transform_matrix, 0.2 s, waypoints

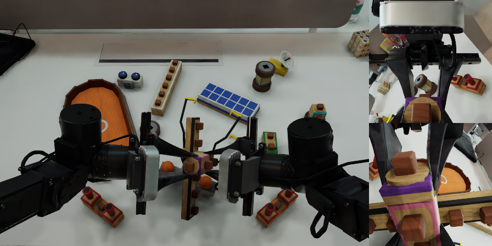R 312 -36 173, 36 88 -32, 75 -7 65, 31. L 287 3 205, 3 -99 -16, -75 8 -66, 31. Camera -1 3 698, 61 1 -79, 0 -100 -2
right matrix: -0.552 0.753 0.358 0.312 0.478 -0.066 0.876 -0.036 0.683 0.655 -0.323 0.173; gripper: 0.031
left matrix: -0.660 -0.750 0.035 0.287 -0.143 0.080 -0.987 0.003 0.737 -0.656 -0.160 0.205; gripper: 0.031

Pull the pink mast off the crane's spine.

right matrix: -0.620 0.737 0.270 0.296 0.381 -0.018 0.924 -0.024 0.686 0.676 -0.270 0.188; gripper: 0.018
left matrix: -0.639 -0.758 0.133 0.289 -0.251 0.042 -0.967 0.007 0.727 -0.651 -0.217 0.201; gripper: 0.019
